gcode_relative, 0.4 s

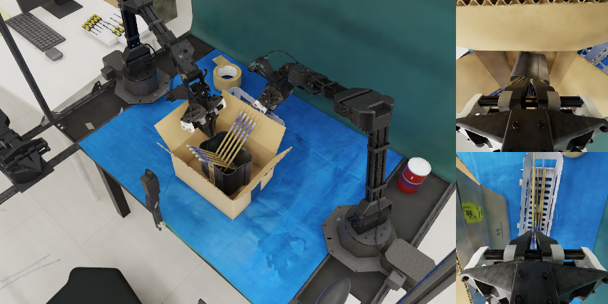R 146 -1 120, -12 32 -94, 99 1 -12, 4. L -65 50 143, -4 -33 -94, 100 2 -5, 0. Camera -617 -523 1074, 46 41 -79, 67 -74 0

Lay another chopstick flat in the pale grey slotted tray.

T1 G91 G1 X-3.3 Y0.6 Z-42.2 A5.8 B-2.2 C0.4 S0.0
T2 G91 G1 X0.4 Y0.4 Z0.0
